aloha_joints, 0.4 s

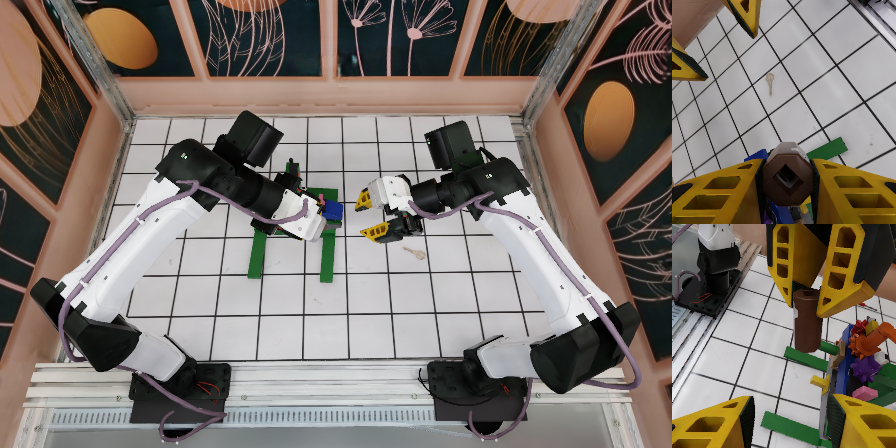R joints 24 77 80 -61 -57 -70, 209 -61 319, -7 88 -46, 95 21 25, 39. L joints -39 86 99 -72 30 80, 209 29 316, 3 -66 -75, -79 45 -42, 22. Camera -167 -5 967, 49 -1 -87, -1 -100 1
[-0.682, 1.500, 1.725, -1.265, 0.521, 1.391, 0.23, 0.426, 1.344, 1.402, -1.069, -0.994, -1.219, 0.41]

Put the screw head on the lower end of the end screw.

[-0.717, 1.501, 1.720, -1.242, 0.572, 1.424, 0.00, 0.426, 1.344, 1.402, -1.069, -0.994, -1.219, 0.43]
